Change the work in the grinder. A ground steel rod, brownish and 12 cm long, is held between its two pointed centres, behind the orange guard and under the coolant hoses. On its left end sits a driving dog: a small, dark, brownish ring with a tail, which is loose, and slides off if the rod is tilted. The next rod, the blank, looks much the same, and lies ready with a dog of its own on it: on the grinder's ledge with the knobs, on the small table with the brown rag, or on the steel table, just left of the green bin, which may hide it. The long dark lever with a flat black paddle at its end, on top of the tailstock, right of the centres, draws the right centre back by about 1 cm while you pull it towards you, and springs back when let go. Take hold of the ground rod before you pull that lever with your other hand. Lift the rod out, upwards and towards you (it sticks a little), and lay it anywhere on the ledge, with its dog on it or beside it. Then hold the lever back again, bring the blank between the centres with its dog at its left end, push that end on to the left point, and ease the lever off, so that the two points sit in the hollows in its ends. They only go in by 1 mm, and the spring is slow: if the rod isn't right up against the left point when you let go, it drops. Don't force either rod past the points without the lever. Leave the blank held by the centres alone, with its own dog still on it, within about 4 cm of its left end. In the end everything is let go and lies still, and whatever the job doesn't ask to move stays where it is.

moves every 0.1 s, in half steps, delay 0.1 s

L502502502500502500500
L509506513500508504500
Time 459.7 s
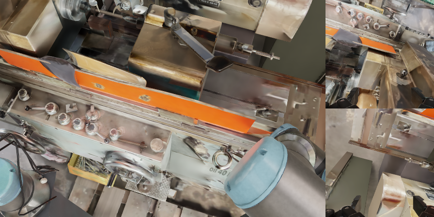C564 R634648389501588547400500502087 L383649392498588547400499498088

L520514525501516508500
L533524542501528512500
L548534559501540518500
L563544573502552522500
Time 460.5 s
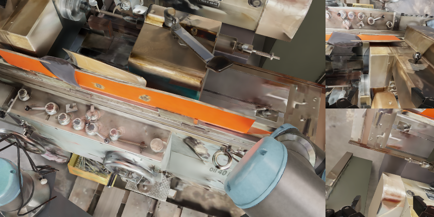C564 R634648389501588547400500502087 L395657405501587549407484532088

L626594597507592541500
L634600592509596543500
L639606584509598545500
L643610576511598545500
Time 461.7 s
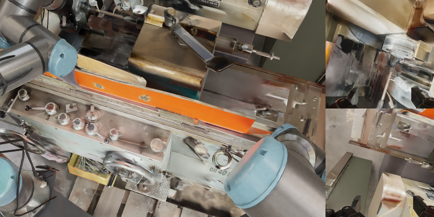C564 R634648389501588547400500502087 L439692428514585552499448585088

L564556502508546523500
L546542501507534517500
L530528500505522510500
L518516499502512506500
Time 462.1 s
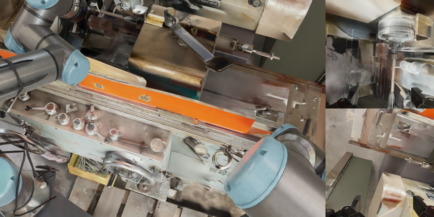C564 R634648389501588547400500502087 L448699428516584552522446581088

L508510499502506502500
L504504498
hold
R498500500
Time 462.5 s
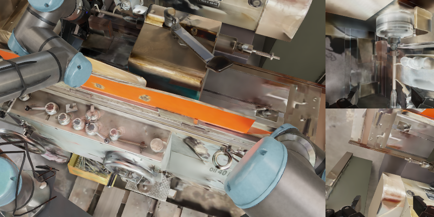C564 R634648389501588547400500502087 L449701428517584552526446580088

R494502504498502504500
R485506507496506506500
R473508512493508512500
R463512515491512515500
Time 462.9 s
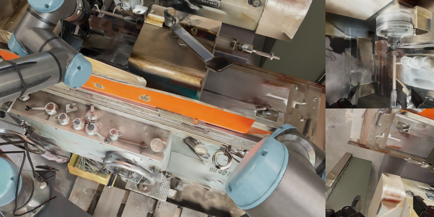C564 R633648390500588547400499503087 L449701428517584552526445580088

R450516521489516519500
R438520524485520521500
R426522527482524523500
R416526528478526525500
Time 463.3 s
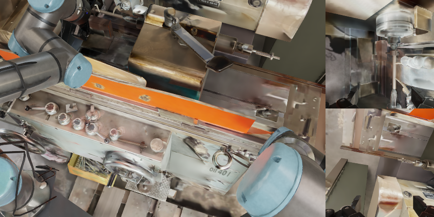C564 R628650392496590543401491509087 L449701428517584552526445580088

R406530530476530524500
R396532529472532524500
R386536526470534522500
R378538524469536520500
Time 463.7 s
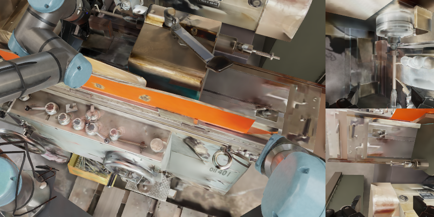C564 R615654396491594533405482524087 L449701428517584552526445580088

R370542521469538516500
R365542517467540514500
R361544512467540510500
R357546506468540506500
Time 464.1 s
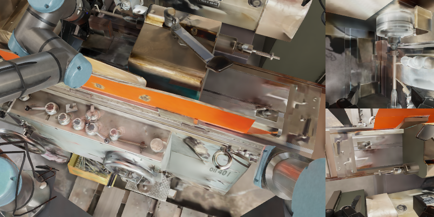C564 R602659398488596523410480539087 L449701428517584552526445580088

R358546500470540502500
R358546494472538498500
R360544490474538494500
R365544485476536492500
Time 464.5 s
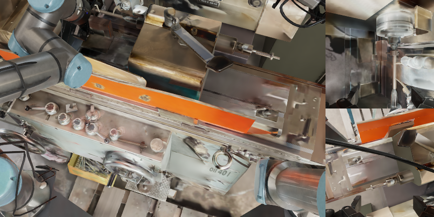C564 R585664398490599513419484556087 L449701428517584552526445580088

R371542481481534491500
R381540478483530489500
R391536476485528489500
R405532477489524489500
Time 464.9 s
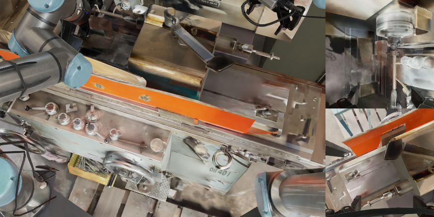C564 R568670396495600504428494569087 L449701428517584552526445580088

R419526478491520489500
R435522481493516491500
R453516487496512494500
R470510492498508496500
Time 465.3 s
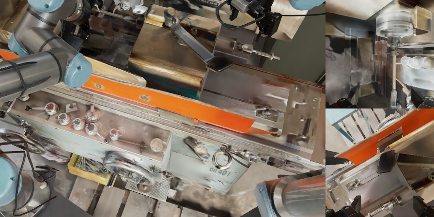C564 R559673393499600500434499575087 L449701428517584552526445580088

R482504497
R490502499
R496500502
hold
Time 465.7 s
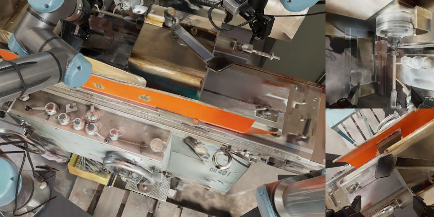C564 R557674393500600500435500576087 L449701428517584552526445580088

hold
hold
R500510500500500500478 L503508510500500500473
R500522498500500500478 L507514521500500500473
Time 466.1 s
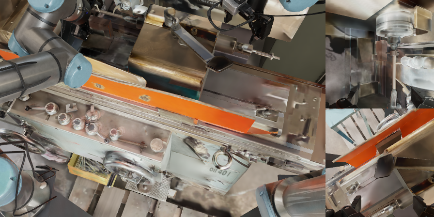C564 R556674393500600500436500576087 L449701428517584552526445580088

R500532498500500500478 L510520529500500500473
R500534496 L510520529
R502538496498500500472 L510522531500500500462
R502542496498500500478 L512524533500500500476
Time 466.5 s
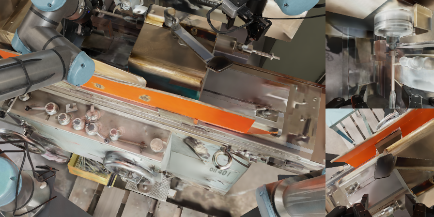C564 R556677393500600500436500576065 L450702431517584552526445580061

R502544496498500500478 L512526535500500500476
R502540496498500500479 L510524531498500500476
R502542496500500500472 L510524533498500500481
R502542496500500500478 L512524535498500500492
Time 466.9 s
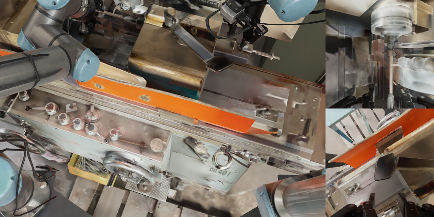C564 R556681393500600500436500576043 L451705435517584552526445580036

R502546496500500500478 L511526537500500502492
R502540496500500500479 L510524533500500502492
R502540496500500500478 L510524533
R502540496498500500484 L510526533
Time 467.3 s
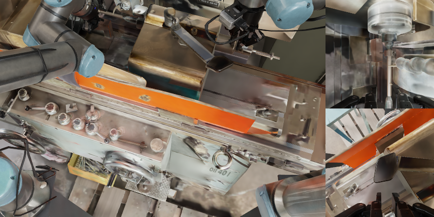C564 R557687392500600500436500576021 L453708439517584552526446580028

R502542496498500500484 L512526535
R502536496498500500484 L510524531
R502536496500500500493 L510524531
R502534496500500500495 L510526529
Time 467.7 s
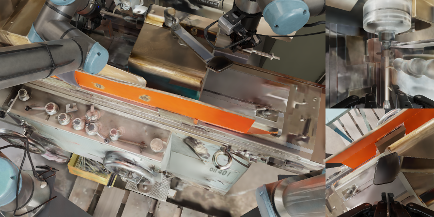C564 R557691392500600500436500576005 L454711443516584552526446580028

R502534498500500500495 L510526529
R502530498500500500495 L508524525
R502528498 L508524523
R502526498 L507522521
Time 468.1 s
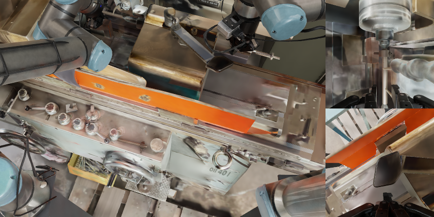C564 R557694392500600500436500576000 L455713446516584552526446580028

R502526498 L507522519
R502524498 L507522519
R502520498 L505518514
R502520498 L503518512
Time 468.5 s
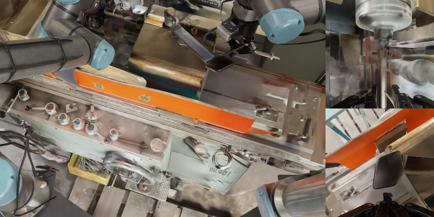C564 R557697392500600501436500576000 L456716448516584552526446580028

R502518498 L503516510
R502518498 L503516510
R502518498 L503516510
R502516498 L503516508
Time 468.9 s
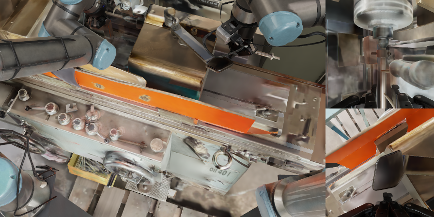C564 R557699392500600501436500576000 L456717450516584552526446580028

R502516498 L503516508
R502514498 L502514506
R502514498 L502512506
R502512498 L502510506
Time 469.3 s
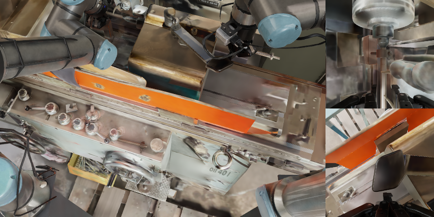C564 R557700392500600501436500576000 L456719451516584552526446580028

R502512498 L502510504
R502510498 L502510504
R502510498 L502510504
R502510498 L502510504
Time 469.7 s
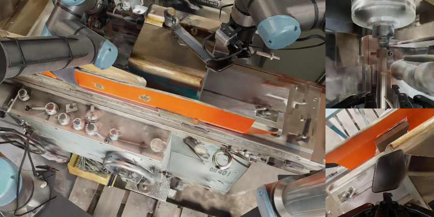C564 R557701392500600501436500576000 L456720451516584552526446580028

R502510498 L502510504
R502510498 L502510504
R502510498 L502510504
R502510496 L502510504
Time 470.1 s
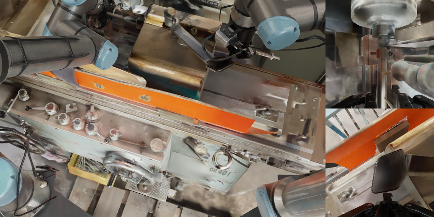C564 R557702392500600501436500576000 L457721452516584552526446580028

R502510496 L502510504
R502512498 L502508504
R502510498 L502508504
R502508498 L502506502
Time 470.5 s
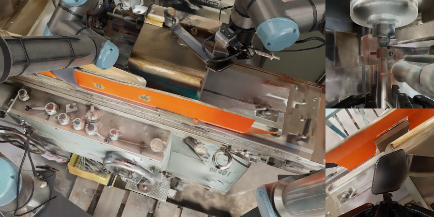C564 R557703392500600501436500576000 L457722452516584552526446580028

R502506498 L502504502
R502504498
R502502498
hold
